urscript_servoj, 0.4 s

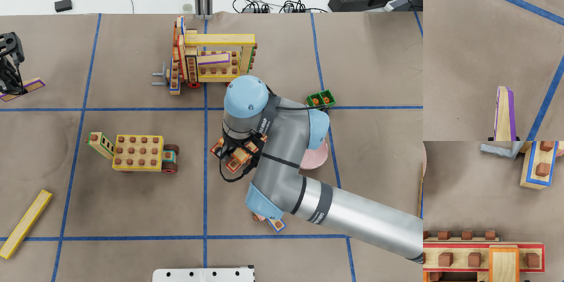R joints 30 -50 91 -91 109 -157, 437 -89 65, 1 0 -100, -70 71 -1, 45. L joints -65 -114 -67 -114 -131 32, 649 565 60, 0 -2 -100, -92 -39 0, 24. Camera 186 -21 805, 35 -1 -94, -2 -100 0
servoj([0.5319, -0.8689, 1.5887, -1.5930, 1.9070, -2.7385]) # right
rq_move(124) # right
servoj([-1.1400, -1.9926, -1.1728, -1.9813, -2.2816, 0.5645]) # left
rq_move(185) # left

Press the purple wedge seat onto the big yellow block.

servoj([0.6079, -0.9752, 1.8062, -1.5015, 2.0196, -2.4665]) # right
rq_move(125) # right
servoj([-1.0630, -1.9303, -1.4345, -2.0066, -2.3494, 0.4295]) # left
rq_move(254) # left
